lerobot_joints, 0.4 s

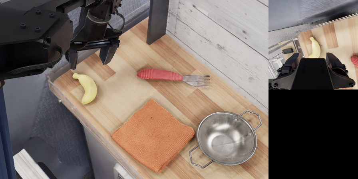R joints 32 19 13 14 69 -48, 245 188 75, -27 7 -96, 92 -27 -28, 52. Camera 36 -176 605, 36 42 -84, 76 -65 0
{"j1.pos": 31.7, "j2.pos": 18.6, "j3.pos": 12.7, "j4.pos": 14.3, "j5.pos": 69.5, "j6.pos": -48.4, "grip.pos": 100}

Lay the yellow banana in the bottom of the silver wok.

{"j1.pos": 32.7, "j2.pos": 17.4, "j3.pos": 15.6, "j4.pos": 13.1, "j5.pos": 65.2, "j6.pos": -47.2, "grip.pos": 78}
